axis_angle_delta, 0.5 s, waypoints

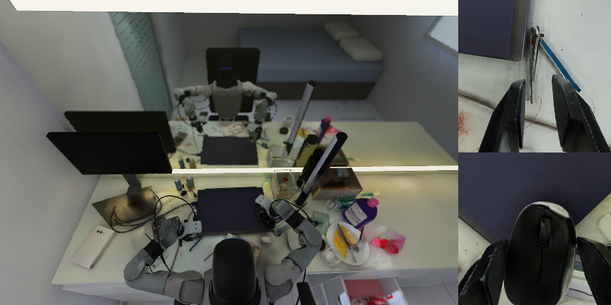R 297 -170 67, 17 20 -97, 70 -71 -2, 56. L 217 180 47, 4 -35 -94, -99 -15 1, 19. Camera -88 33 995, 65 -3 -76, -3 -100 2

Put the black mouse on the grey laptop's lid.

right position: 2.5 4.7 -1.6; rotation: -0.09 -0.05 0.99 10.8; gripper: 1.5
left position: 0.0 0.0 0.0; gripper: 1.8
